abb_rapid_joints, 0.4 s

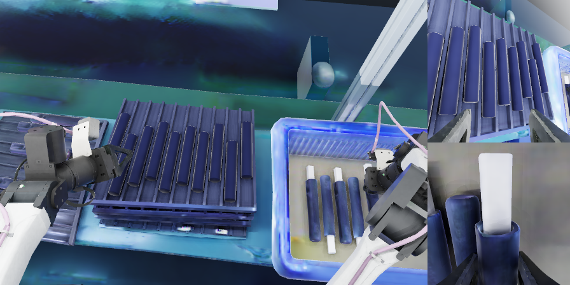R joints -34 142 102 -45 -4 -35, 398 -480 100, 9 2 -100, 3 -100 -2, 31. L joints 7 67 42 -23 31 -19, 319 181 332, 64 -45 -63, 1 -81 59, 46. Camera 8 -46 1051, 46 3 -89, 10 -100 2
T_ROB_R: MoveAbsJ [-33.7,142.5,101.6,-45.2,-3.6,-35.2], vmax, fine, tool0;
T_ROB_R: g_MoveTo 31.1;
T_ROB_L: MoveAbsJ [6.9,66.7,41.9,-22.6,31.4,-19.3], vmax, fine, tool0;
T_ROB_L: g_MoveTo 45.7;

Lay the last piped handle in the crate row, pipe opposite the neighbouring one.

T_ROB_R: MoveAbsJ [-34.2,142.7,101.6,-45.3,-3.2,-35.8], vmax, fine, tool0;
T_ROB_R: g_MoveTo 0.0;
T_ROB_L: g_MoveTo 46.0;
